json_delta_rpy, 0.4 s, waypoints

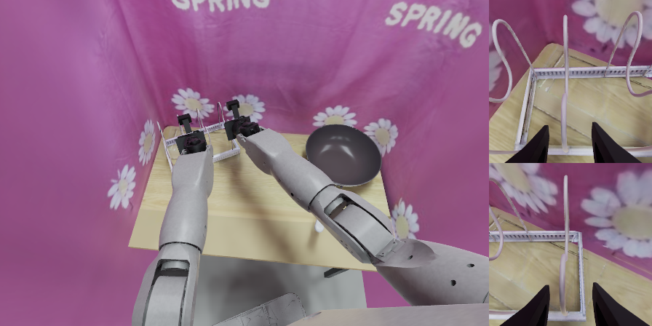R 806 -138 195, 79 7 -61, 7 -100 -2, 36. L 793 45 199, 78 8 -62, 6 -100 -5, 36. Base. Head -20 58. Camera 177 36 946, 50 -18 -85, -34 -94 0

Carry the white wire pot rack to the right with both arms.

{"right": {"position": {"x": 33.0, "y": 4.7, "z": -18.9}, "rotation": {"roll": -0.2, "pitch": 0.1, "yaw": 0.2}, "grip": 0.31}, "left": {"position": {"x": 33.3, "y": 19.2, "z": -20.5}, "rotation": {"roll": 1.2, "pitch": 0.1, "yaw": 0.6}, "grip": 0.30}, "base": {"forward": -0.1, "left": 0.0, "turn_left": 0.0}}
